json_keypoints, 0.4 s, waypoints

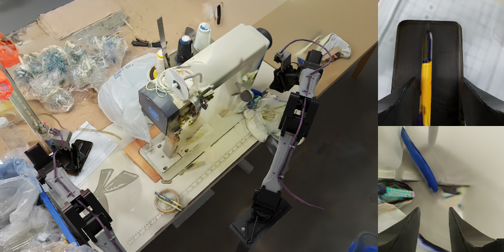R 347 -638 107, 81 14 -57, 14 -99 -4, 29. L 621 157 34, 47 -74 -48, -80 -59 11, 44. Camera -175 246 1255, 42 -35 -84, -63 -77 0
{"right": {"points": [249.8, -655.0, 176.3, 343.2, -614.0, 108.4, 350.2, -662.4, 106.4]}, "left": {"points": [564.4, 245.5, 91.6, 595.7, 138.2, 37.3, 647.1, 175.7, 30.6]}}

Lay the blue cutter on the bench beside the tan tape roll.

{"right": {"points": [288.3, -653.5, 158.3, 371.5, -605.1, 82.6, 385.8, -651.2, 84.3]}, "left": {"points": [563.4, 259.6, 156.5, 599.5, 153.0, 103.9, 651.3, 190.7, 102.2]}}
